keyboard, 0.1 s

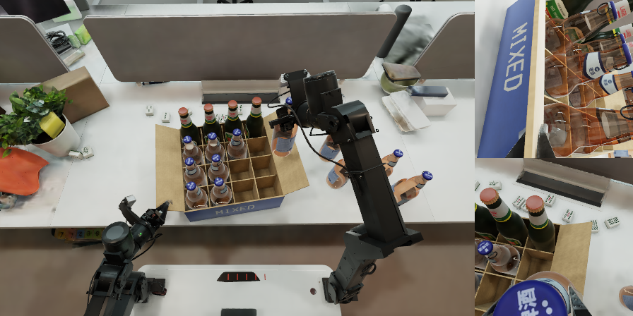R 139 537 440, -26 71 65, 93 0 37, 41. L -224 742 242, 40 37 84, 56 -82 9, 4. Camera 896, 0 87 48, 100 0 0

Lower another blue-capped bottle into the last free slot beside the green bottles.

R> a9 f7 w6 q1 x41 L> x4
